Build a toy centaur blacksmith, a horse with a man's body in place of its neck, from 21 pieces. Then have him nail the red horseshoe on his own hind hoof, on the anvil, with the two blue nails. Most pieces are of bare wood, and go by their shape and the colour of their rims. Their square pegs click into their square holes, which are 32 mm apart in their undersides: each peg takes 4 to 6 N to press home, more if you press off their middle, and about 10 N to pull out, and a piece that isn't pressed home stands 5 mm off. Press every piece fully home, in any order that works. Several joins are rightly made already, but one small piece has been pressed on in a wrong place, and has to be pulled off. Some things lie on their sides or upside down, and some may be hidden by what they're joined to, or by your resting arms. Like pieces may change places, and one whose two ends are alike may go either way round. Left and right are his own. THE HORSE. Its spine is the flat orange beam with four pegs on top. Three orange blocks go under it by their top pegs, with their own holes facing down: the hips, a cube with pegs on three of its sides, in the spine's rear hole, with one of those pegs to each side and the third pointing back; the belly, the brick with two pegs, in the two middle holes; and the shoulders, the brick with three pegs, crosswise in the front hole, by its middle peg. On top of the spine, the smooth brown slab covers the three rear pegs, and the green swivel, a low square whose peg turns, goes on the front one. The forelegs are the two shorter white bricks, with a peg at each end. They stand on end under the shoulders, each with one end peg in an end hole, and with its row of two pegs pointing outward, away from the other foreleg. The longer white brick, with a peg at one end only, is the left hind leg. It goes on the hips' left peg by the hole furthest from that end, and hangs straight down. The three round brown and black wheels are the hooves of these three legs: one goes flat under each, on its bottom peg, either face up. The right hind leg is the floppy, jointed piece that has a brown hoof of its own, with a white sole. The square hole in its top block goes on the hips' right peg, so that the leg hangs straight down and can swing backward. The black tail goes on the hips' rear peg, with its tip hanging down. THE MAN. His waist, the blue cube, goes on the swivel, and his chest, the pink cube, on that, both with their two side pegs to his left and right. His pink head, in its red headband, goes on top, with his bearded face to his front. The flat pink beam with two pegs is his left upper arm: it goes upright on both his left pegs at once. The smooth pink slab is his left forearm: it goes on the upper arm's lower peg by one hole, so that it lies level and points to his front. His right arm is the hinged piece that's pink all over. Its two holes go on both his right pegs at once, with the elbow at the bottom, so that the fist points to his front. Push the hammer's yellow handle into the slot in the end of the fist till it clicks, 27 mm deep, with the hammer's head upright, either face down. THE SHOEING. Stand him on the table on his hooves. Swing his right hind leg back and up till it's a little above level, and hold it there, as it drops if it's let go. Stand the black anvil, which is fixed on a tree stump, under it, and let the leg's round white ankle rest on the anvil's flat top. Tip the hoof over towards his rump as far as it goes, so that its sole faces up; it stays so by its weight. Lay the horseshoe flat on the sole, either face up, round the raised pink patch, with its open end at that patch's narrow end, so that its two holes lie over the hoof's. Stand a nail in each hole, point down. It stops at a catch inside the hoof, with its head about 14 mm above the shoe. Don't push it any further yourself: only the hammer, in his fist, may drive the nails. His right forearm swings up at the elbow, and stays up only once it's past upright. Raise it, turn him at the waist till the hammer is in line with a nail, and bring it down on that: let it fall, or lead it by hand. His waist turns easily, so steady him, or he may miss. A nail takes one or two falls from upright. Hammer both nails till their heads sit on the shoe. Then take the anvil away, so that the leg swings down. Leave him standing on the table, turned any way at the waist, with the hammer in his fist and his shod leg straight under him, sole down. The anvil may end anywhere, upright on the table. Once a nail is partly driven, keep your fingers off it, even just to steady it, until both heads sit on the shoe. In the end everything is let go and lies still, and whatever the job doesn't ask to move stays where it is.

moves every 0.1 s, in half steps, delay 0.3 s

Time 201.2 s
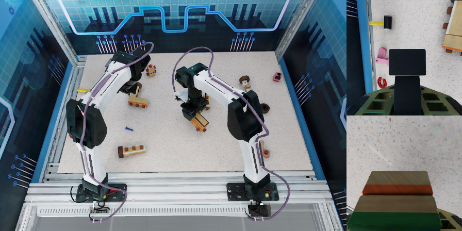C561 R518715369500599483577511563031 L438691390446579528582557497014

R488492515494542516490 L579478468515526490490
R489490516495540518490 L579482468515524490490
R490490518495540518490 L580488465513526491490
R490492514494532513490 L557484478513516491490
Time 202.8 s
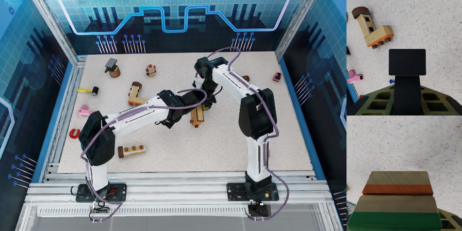C561 R521712376469594483595532506031 L483701365467579551568557455014

R496476531486546526490 L588504463506526494490
R497472533484550527490 L564502481506518494490
R497470533483550530490 L541494497506510494490
R497468533482550531490 L525484510506504491490
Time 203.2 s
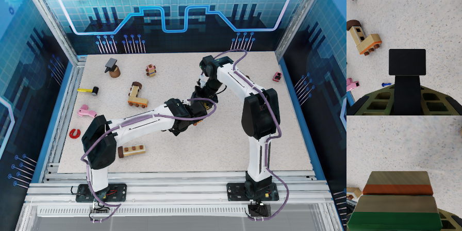C561 R522710378461591484592538490031 L492702357474579555563557448014

R497464533483550532490 L521482510506502491490
R497462533483548532490 L519482511505502492490
R497462533483546532490 L519482511505502492490
R491468527487534527490 L519482511505502492490
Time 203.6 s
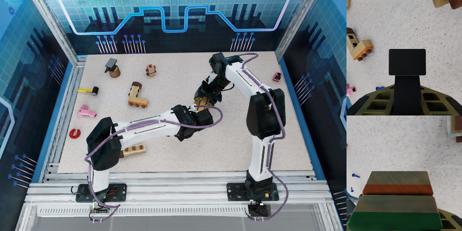C561 R525708381449585488583544466031 L497704355477579557560557444014

R481474512490522521490 L519482511505502492490
R474478500494514516490 L521482510505502492490
R472480494497510514490 L521482510505502492490
R472480494499508513490 L521482510505502492490
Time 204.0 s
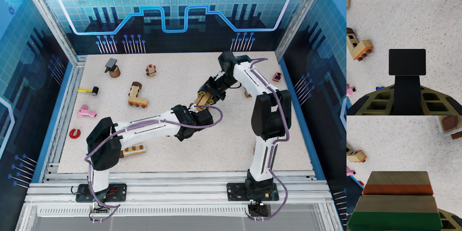C561 R527704384440580493570548447031 L497704355477579557560557444014

R469480496500506514490 L518484510505502492490
R466482496500504514490 L518484510505502492490
R465484494499504513490 L514488507504502495490
R470484498500502512490 L512488507504502495490
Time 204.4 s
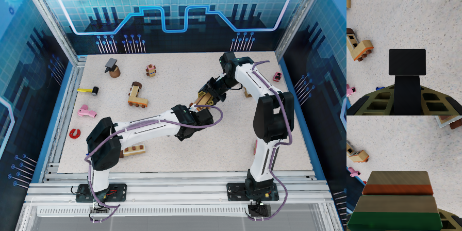C561 R527703381438578494566548443031 L497704355478579557561557445014

R472486501500502512490 L512488507504502495490
R475488506500502512490 L512488507
R477490505499502510490 L512488507
R477488505499502510490 L512488507
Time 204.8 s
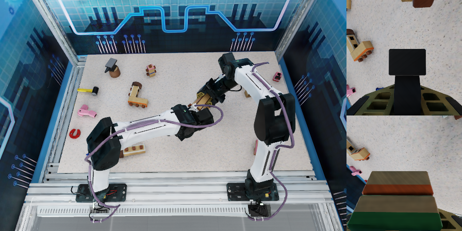C561 R525702380437578495565549442031 L498703355478579557561557445014

R477488505499500510490 L512488507
R477488505502500511490 L512488507
R477488505502500511490 L512488507
R477490505502500511490 L510490508
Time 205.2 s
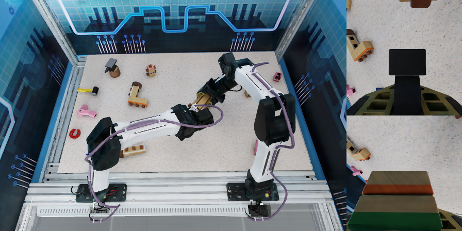C561 R525702380437578495565549441031 L498703355478579557561557445014

R477488505502500511490 L506494506
R477488505499500510490 L504498502
R477488505499500510490
R477488505502500511490
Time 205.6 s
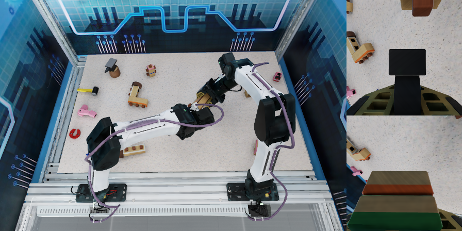C561 R525702380437578495565549441031 L499702356479579558561557445014

R477488508502500511490
R475488506502500511490
R477488505502500511490
R477488505501500509490
R477488505499500510490
R477488505499500510490
R477488505502500511490
R477488508502500511490
R475488506502500511490
R477488505499500510490
R477488505499500510490
R477488505499500510490
R475488506502500511490
R477488508502500511490
R480490506501500509490
R483490506501500509490
R484490505500500507490
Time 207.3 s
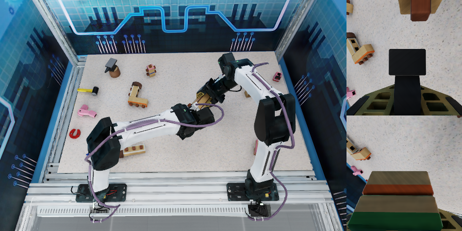C561 R525702380436577495564549441031 L499702356480579559562557445014

R485492507502500506490
R485492507502500506490
R485492507502502506490
R485492507502500506490
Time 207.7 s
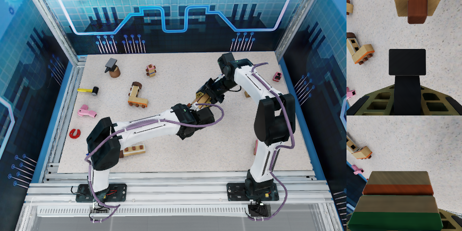C561 R524702380436577495564550441031 L499702356480579559562557445014

R485492507502500506490
R485492507502500506490
R479488509501500509490
R476486511503500512490
R473484513503500512490
R474486512503500512490
R478488510502500511490
R480488510503500508490
R482490509503500508490
R488494508500500504490
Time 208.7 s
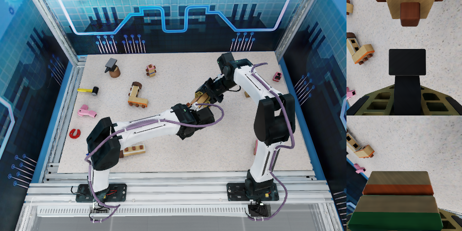C561 R523701380434575495563551441031 L499702356480579559562557445014

R494496506501500502490
R496498505
R496498505
R494498506
R494498506
R495498508
R494498506
R494498506
R494498506
R494498506
R494498506
R496498505
R496498505
R496498505
R496498505
R496498505
R496498505
R496498505
R496498505
R496498505
R496498505
R496498505
R498498504
R497498502
R497498502
R497498502
R497498502
R495496496
R493496493
R491494487500498500490
R491494482
R490492478
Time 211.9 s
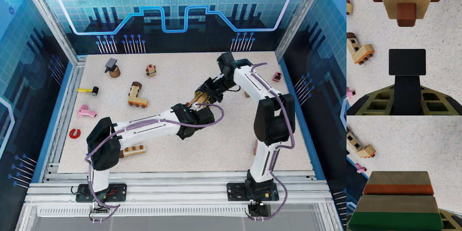C561 R523701380434575495563552442031 L499702356480579559562557445014

R492492477
R496494479
R499498484
R502502489
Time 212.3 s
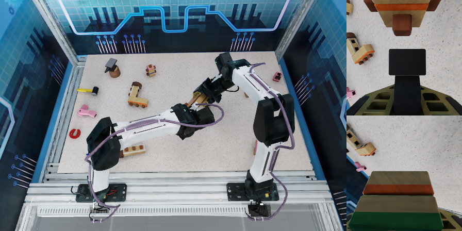C561 R521701379434575495563552442031 L499702356480579559562557445014

R502504489
R502504489
R502504489
R502504489
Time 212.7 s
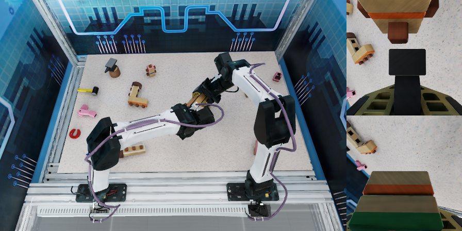C561 R520700378433575495563552443031 L499702356480579559562557445014

R502504489
R503502491
R503500493
hold
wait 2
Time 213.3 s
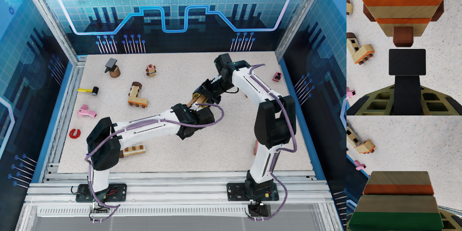C561 R520700377434575495563552442031 L499702356480579559562557445014

hold
hold
R502502499
R499502498501500497490
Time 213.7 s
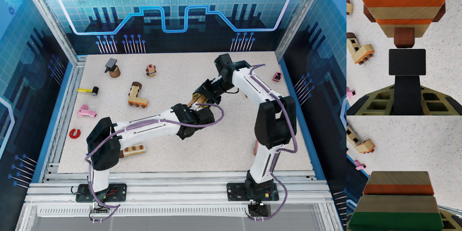C561 R520700377434575495563552442031 L499702356480579559562557445014

hold
hold
hold
R504502502
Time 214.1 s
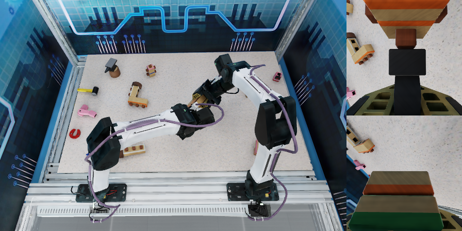C561 R520700377434575495563552442031 L499702356480579559562557445014

R504502502
hold
R500500496
R496498493
R492498488
